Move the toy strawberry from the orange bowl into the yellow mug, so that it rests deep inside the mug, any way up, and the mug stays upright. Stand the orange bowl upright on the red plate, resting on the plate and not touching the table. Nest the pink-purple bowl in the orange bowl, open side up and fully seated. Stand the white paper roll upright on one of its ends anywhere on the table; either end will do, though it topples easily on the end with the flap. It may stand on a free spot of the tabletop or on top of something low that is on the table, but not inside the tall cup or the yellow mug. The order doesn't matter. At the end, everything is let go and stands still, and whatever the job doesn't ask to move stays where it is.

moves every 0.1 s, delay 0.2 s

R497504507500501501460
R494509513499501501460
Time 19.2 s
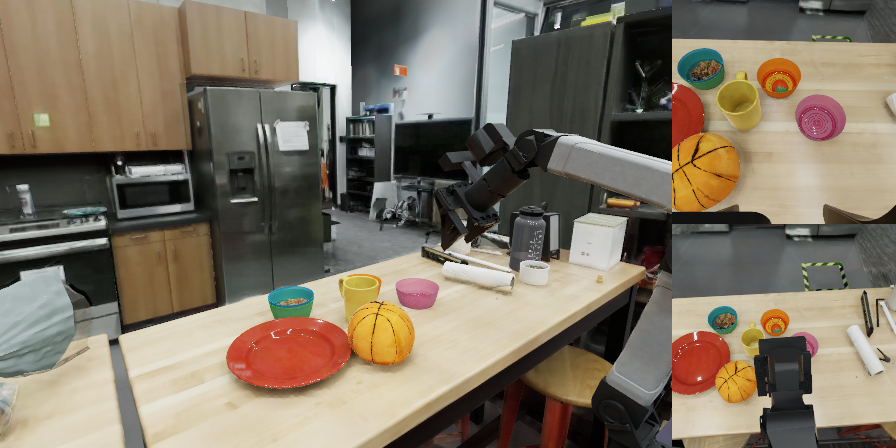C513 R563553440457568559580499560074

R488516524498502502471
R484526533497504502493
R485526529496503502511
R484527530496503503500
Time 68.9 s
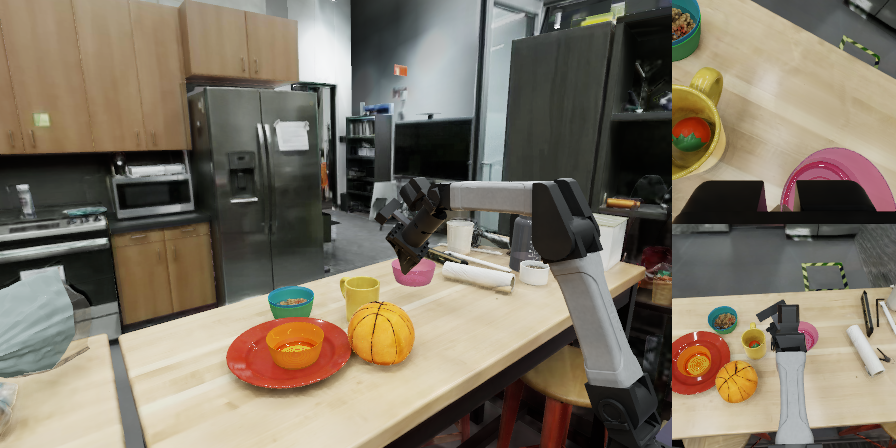C513 R543583479457577547550477584001

R501502499
R500505499
R500504500
R500502501
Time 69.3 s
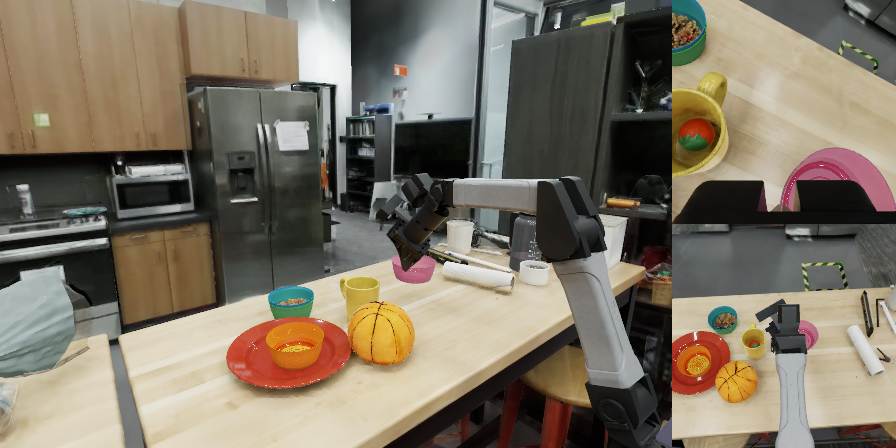C513 R543581478456576547549477584001

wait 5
R496490495500498500500
R493479489500496500500
R485465478500493500500
R479452469501490501500
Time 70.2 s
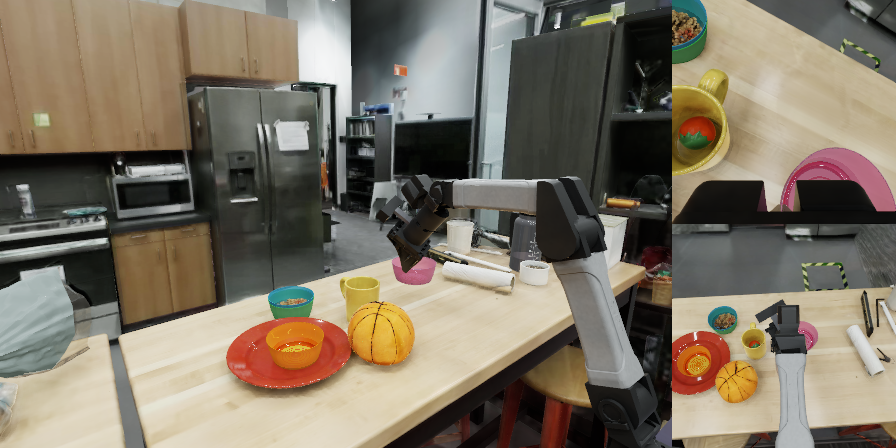C513 R543582477456577546549477584001

R473451459500488501500
R473457451498488500500
R476468451497489499500
R479478455497491498500
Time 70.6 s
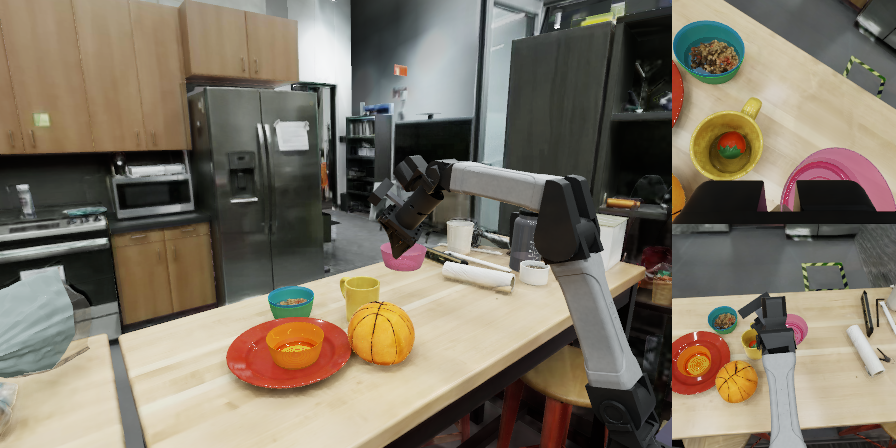C513 R534568469450575543540476588001

R482486460497493497500
R482490463497494497500
R479491465498495498500
R478496468498496498500
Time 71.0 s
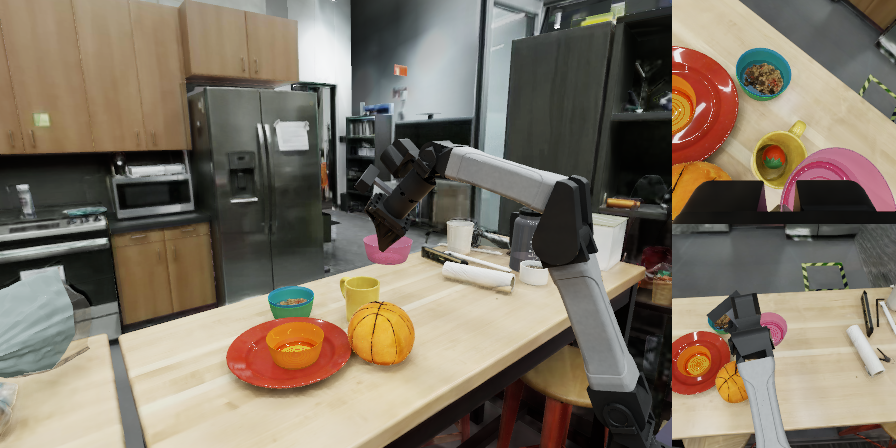C513 R526560457445575537529476593001

R476503469497497497500
R474508471497498497500
R473511473498498496500
R472514474498499497500
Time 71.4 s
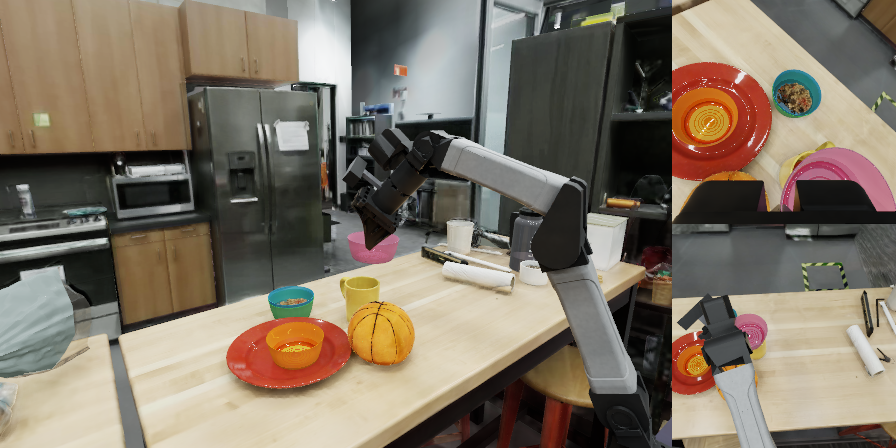C513 R516555443440574530519476595001

R472514475499500497500
R472514477499500498500
R469515479
R467516480500502500500
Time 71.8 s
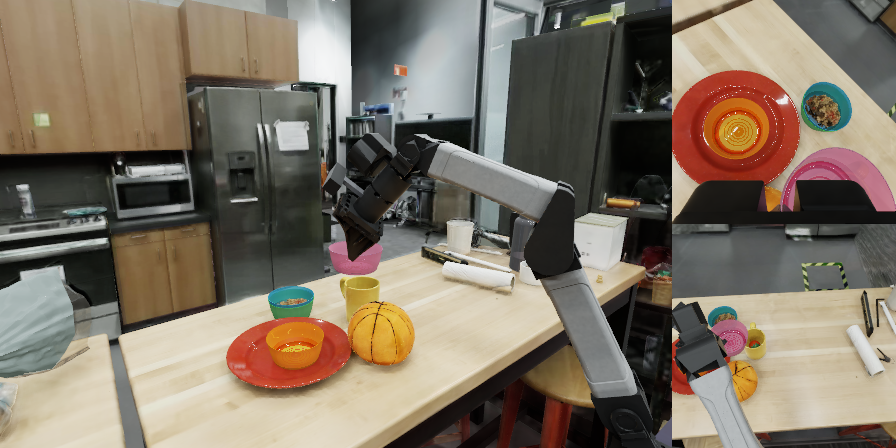C513 R506558431440576525512478597001

R466517482
R465519483501504501500
R464520485502505502500
R465521486502505502500
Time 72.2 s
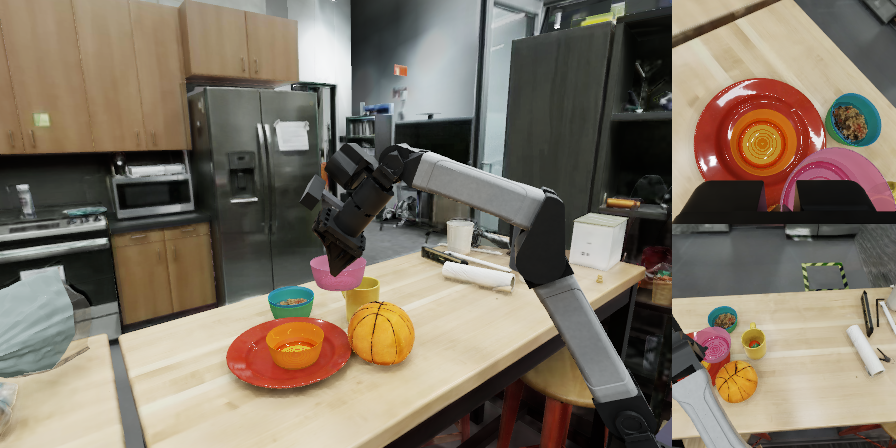C513 R497562422440577522509479597001

R468523490501507502500
R473526494501508501500
R477525498501508500500
R482523500501508500500
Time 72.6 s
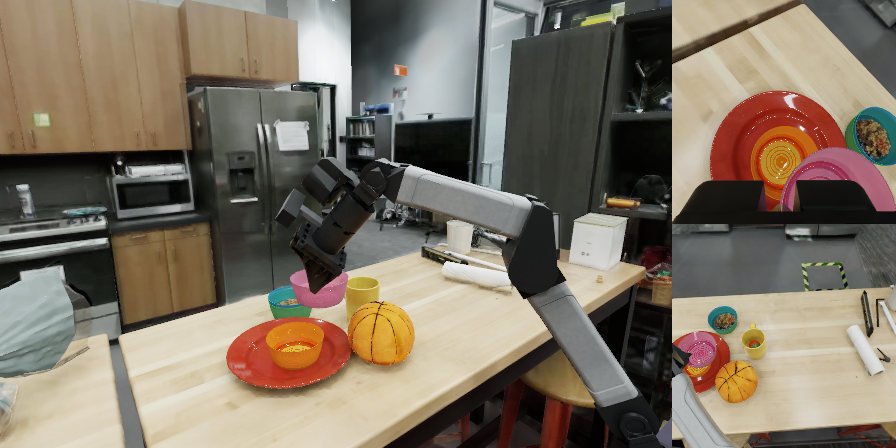C513 R488568414439576523509478597001

R486520502500507499500
R488518502500507500500
R490517503501506500500
R491516503501506500500
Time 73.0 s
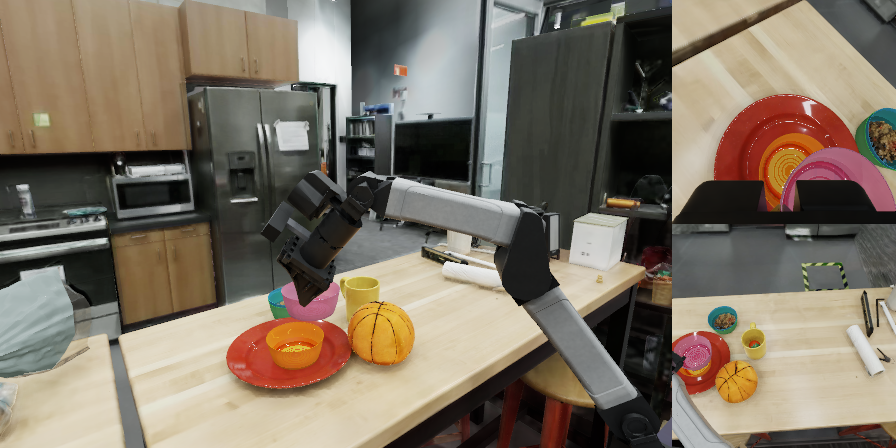C513 R484573412441577525512479597001

R491516502501505500500
R492515502501505500500
R492517502501505500500
R493516503501505499500
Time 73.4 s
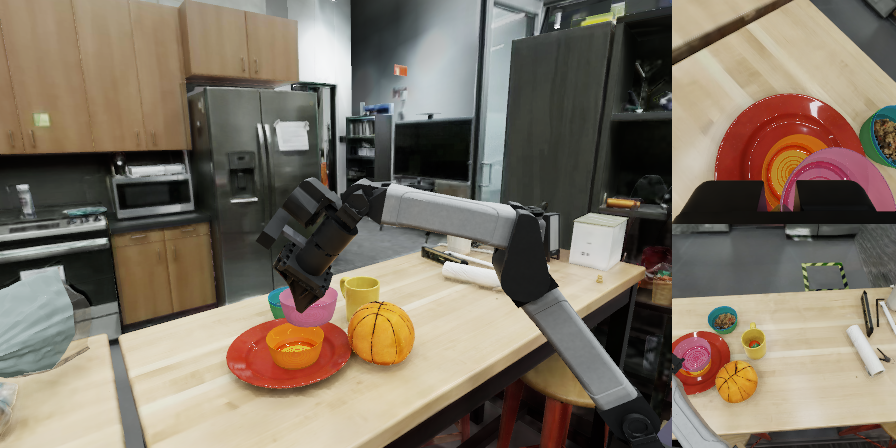C513 R482575411441577526515478597001

R494512503501505500500
R495508505501504500500
R495508505501504500500
R496509505501503500500
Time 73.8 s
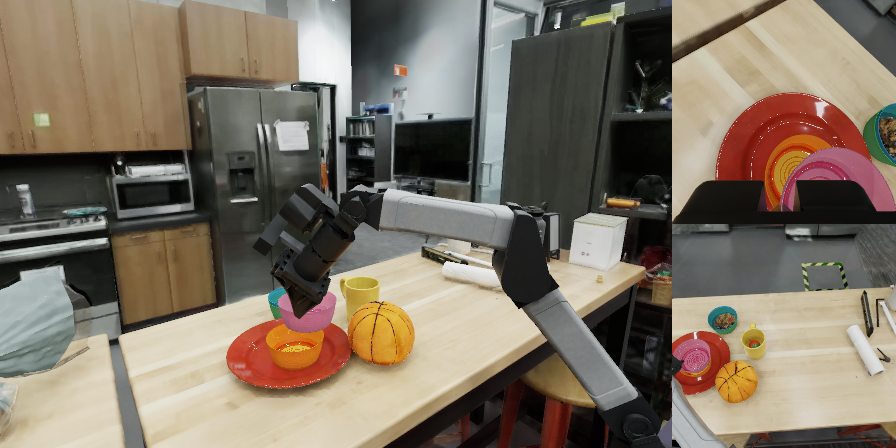C513 R482577410442577527516478596001

R496509505501503500500
R497509504
R498508503
R499506502
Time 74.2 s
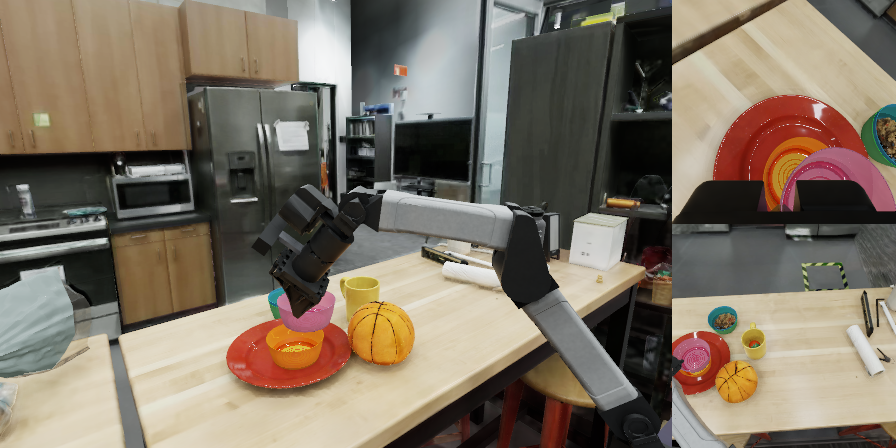C513 R481578411441576529518478596001

R500504501
hold
hold
hold
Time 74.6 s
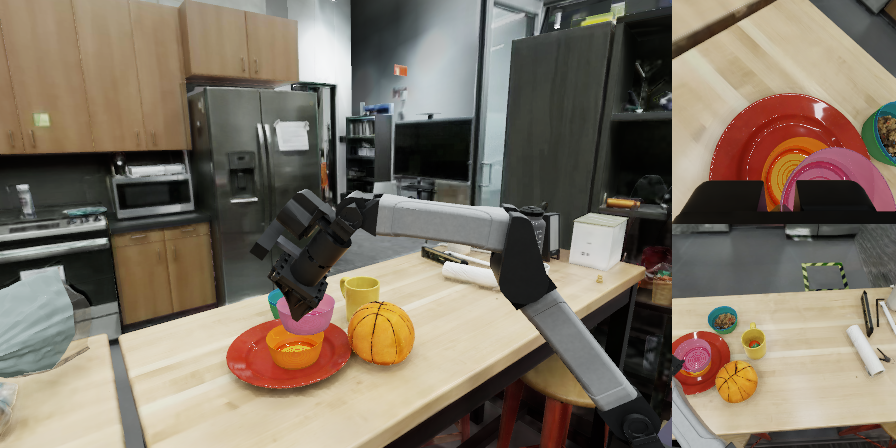C513 R480579412442576530519477595001

hold
R496498499
R491498498
R485503498
R484508496
R491512494
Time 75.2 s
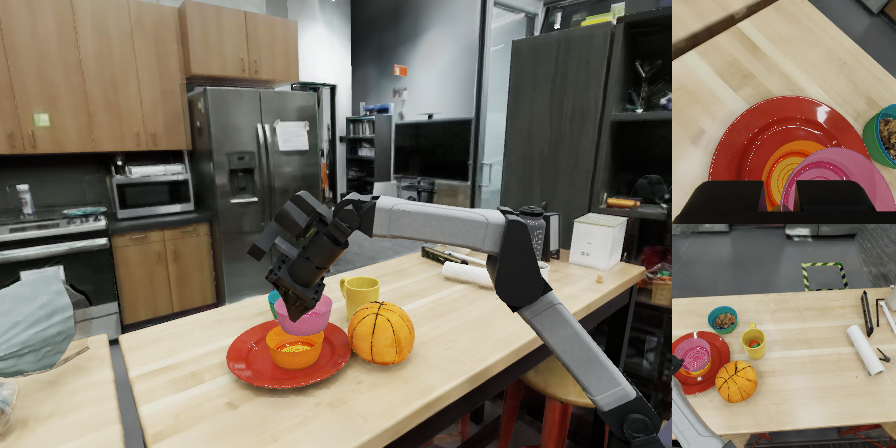C513 R478580412442576530520477595001

R497513494
R500511496
R500511498
R499507499
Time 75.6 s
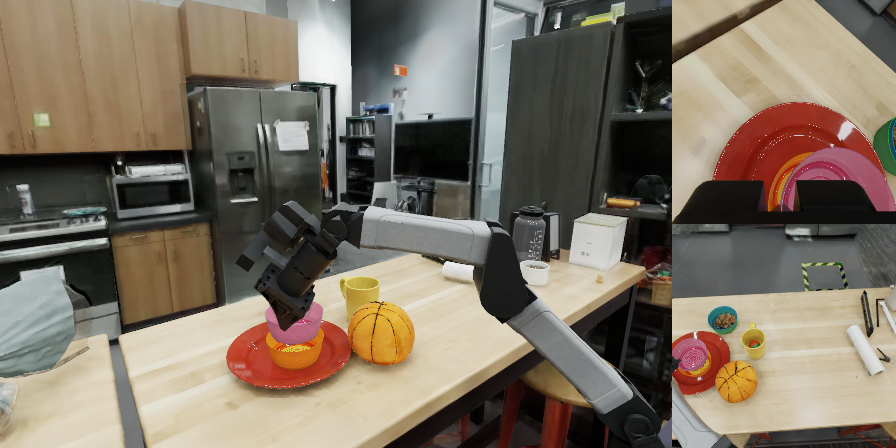C513 R474585411443576529519477596001

R498500499502500503500
R496494499502500505500
R496488499502500506500
R499488499501500505500
